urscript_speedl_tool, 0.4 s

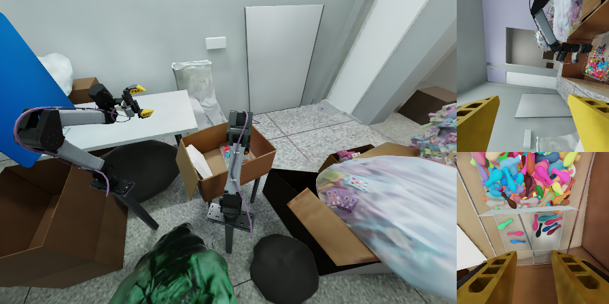R 82 762 683, 4 100 -2, 97 -3 23, 43. L -387 398 695, 99 -6 10, 7 99 -10, 93. Camera 715, 0 74 68, 100 -1 0

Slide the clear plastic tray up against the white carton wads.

speedl(in_tool([-0.004, -0.003, 0.009, 0.00, 0.00, 0.00]), a=5) # right
rq_move(141) # right
speedl(in_tool([0.000, 0.000, 0.000, 0.00, 0.00, 0.00]), a=5) # left
rq_move(0) # left
